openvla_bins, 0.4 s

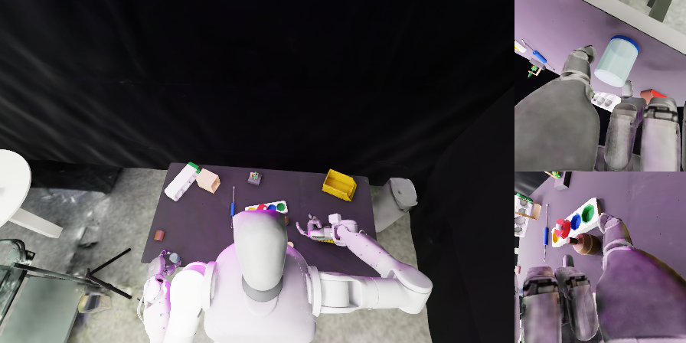R 232 232 1283, -49 -59 64, 86 -43 26, 61, tips -52 -61 200, -50 -135 201, -25 -78 97, -4 -80 91, 14 -84 82. L -407 427 1281, 31 8 95, -80 -52 31, 57, tips -49 70 196, -49 139 196, -22 83 95, -3 85 90, 15 90 78. Camera 1357, -1 -50 -87

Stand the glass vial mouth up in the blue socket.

128 128 128 128 128 128 169 128 128 128 128 128 128 128 128 128 128 128 128 128 128 128 128 128 128 128 128 128 55 131 135 127 131 120 127 128 128 128 128 128 128 128 128 128
